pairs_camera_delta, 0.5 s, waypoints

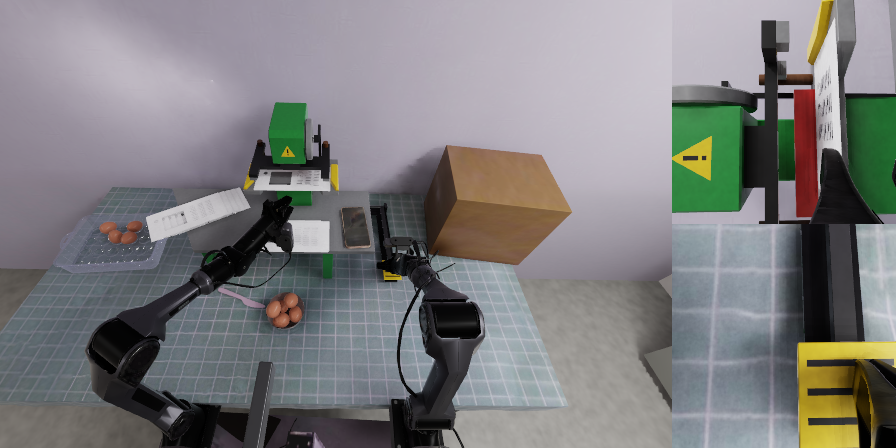R 199 140 967, -3 12 99, 100 1 3, 0. L -135 -53 796, 50 -66 56, -4 63 78, 32. Camera 893, 3 -63 -78

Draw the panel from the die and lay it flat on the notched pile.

R: position x=+0 y=-5 z=-30 rotation rx=-3.3 ry=-0.2 rz=-0.3 | L: position x=+0 y=+0 z=+1 rotation rx=-0.3 ry=-0.1 rz=-0.5 grip=+1
